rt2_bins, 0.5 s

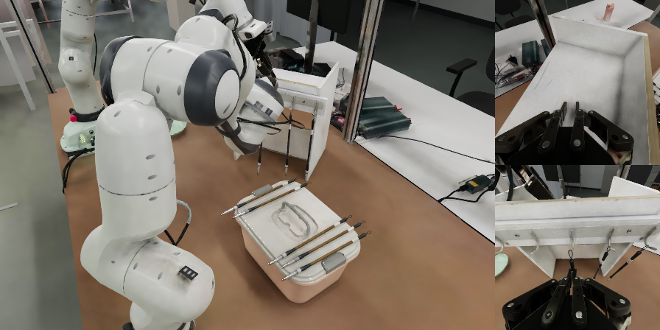R 503 -59 275, 58 44 -69, 60 -80 0, 6. L 627 93 333, 41 -29 -86, -56 -83 1, 23. Camera -12 -938 878, 36 70 -62, 89 -46 -1

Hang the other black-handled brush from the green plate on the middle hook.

0 128 128 128 128 128 128 254 128 128 128 128 128 128 188
